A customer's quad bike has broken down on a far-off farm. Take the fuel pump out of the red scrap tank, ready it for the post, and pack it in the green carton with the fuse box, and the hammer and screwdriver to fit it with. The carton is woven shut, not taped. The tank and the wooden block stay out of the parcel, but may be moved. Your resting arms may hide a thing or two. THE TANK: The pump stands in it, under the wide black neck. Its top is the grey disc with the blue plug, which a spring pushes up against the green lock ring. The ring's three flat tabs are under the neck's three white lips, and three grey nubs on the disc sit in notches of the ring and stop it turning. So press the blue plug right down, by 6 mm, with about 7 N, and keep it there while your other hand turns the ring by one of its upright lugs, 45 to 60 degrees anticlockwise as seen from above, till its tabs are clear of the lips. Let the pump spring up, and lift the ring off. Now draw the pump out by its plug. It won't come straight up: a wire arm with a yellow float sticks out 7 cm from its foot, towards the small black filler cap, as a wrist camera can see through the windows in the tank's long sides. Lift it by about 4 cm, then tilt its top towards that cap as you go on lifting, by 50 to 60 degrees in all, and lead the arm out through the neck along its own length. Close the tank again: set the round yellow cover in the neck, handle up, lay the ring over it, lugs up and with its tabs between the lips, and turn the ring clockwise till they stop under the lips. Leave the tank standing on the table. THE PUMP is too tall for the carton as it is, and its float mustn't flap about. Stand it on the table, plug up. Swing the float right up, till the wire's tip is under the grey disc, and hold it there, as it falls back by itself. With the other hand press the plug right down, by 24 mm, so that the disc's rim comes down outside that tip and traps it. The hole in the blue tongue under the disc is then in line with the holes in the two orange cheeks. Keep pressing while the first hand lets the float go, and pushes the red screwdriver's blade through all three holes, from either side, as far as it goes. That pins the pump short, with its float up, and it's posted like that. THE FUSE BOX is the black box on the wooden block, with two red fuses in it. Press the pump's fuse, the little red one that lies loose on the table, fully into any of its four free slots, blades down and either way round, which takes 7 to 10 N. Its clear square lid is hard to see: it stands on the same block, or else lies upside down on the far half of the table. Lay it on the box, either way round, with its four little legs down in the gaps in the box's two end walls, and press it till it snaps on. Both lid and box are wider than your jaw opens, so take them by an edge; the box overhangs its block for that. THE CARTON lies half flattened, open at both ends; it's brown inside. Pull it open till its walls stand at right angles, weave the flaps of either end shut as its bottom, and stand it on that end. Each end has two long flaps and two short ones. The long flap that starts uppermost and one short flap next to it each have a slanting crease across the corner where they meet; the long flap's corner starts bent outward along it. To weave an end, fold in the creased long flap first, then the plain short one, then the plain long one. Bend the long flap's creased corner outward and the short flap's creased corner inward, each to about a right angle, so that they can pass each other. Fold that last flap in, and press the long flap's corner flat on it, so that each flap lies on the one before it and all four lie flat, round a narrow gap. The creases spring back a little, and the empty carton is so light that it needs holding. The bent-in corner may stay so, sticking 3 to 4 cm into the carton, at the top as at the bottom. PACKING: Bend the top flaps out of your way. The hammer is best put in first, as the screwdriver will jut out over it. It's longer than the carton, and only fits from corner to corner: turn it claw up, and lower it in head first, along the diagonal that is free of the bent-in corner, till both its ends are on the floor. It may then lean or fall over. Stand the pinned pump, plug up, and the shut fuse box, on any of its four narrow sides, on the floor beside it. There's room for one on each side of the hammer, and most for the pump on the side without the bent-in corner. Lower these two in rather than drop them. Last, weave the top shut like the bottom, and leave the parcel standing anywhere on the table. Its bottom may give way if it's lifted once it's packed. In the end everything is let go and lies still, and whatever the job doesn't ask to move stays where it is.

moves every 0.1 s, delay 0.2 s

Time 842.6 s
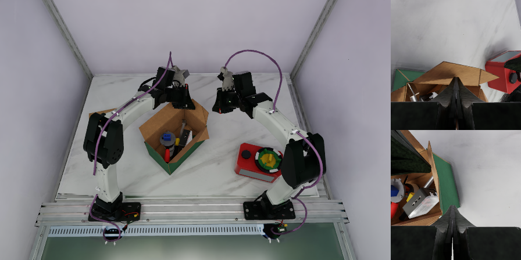C559 R518694393441560554580536547000 L499700400572557538569442457000

R499516500497502502500 L502492506502498499500
R499511499498501502500 L502492506502498499500
R500512497497501501500 L502493505
R501514496496501501500 L502495504
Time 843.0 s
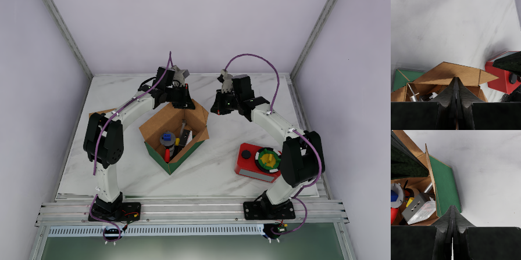C559 R516697394440558555580539546000 L499700400572557539569442457000

R501515495495501501500 L501498502
R501515495495501501500
R501515495495501501500
R502515495495501500500
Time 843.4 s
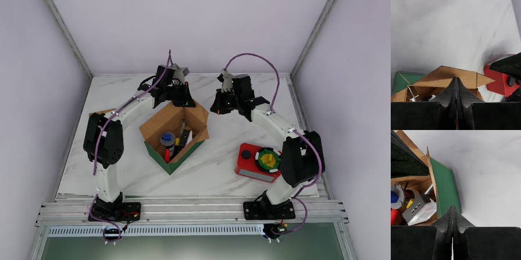C559 R516697394439557555579539547000 L499698401572556540569442457000

R502515495495501500500
R502514496495501500500
R502513496496501500500
R502513496496501500500
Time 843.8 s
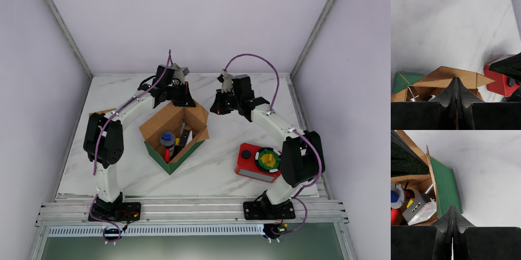C559 R516697394439557555579540546000 L499698401572556540569442457000

R502513496496501500500
R502512497496501500500
R502512497496501500500
R502511497497501500500
R502509498
R501508498
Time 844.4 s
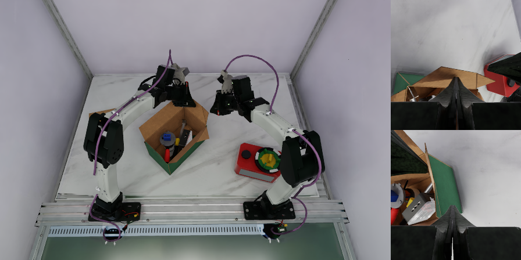C559 R516698393439558554579540546000 L499698401572556540569442457000

R501506498
R501506498
R501506498
R501506498
R501506498
R495502494
R488498489498502500500
R482493486
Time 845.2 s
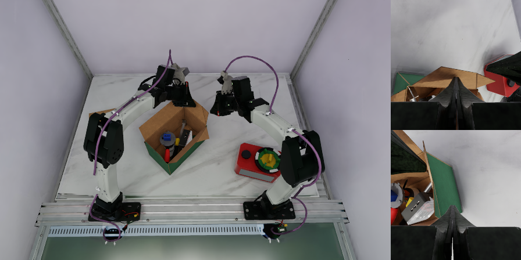C559 R516699393439558554579541545000 L499698401572556540569442457000

R479490485
R479492488
R481493492501503499500
R482495496501503500500
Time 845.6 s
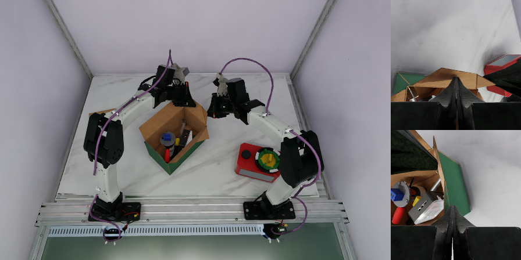C559 R511700390439559552579542544000 L499698401572556540569442457000

R481497498
R486497501
R492497504
R497498505502502499500
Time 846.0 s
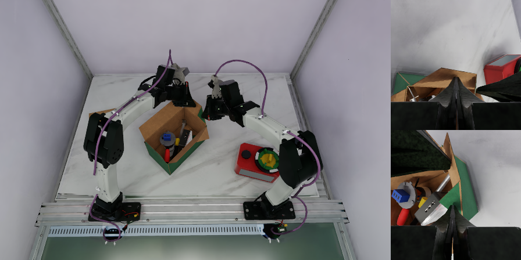C559 R506700388439560552579542544000 L499698401572556540569442457000

R498498505502502499500
R507489500502502499500
R516480495502502499500
R515480495502502499500
R512480494503501499500
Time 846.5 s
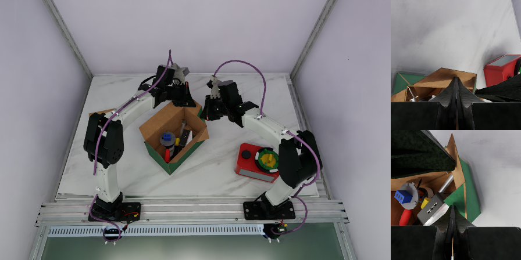C559 R505700387439560552579543543000 L499698401572556540569442457000

R507483496503500499500
R504488497
R504491497
R504490498
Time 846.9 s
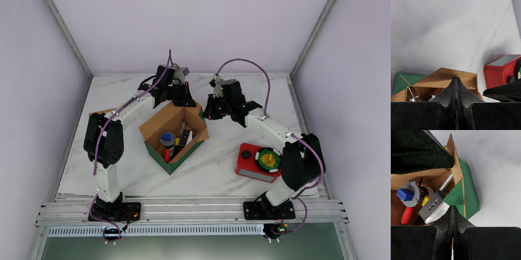C559 R508697387440559553580543542000 L499698401572556540569442457000

R503490499
R503489499
R503489499503500499500
R503489499503500499500
R503489499503500499500
R503489499503500499500
R503489499503500499500
R503489499503500499500
R503490500503500499500
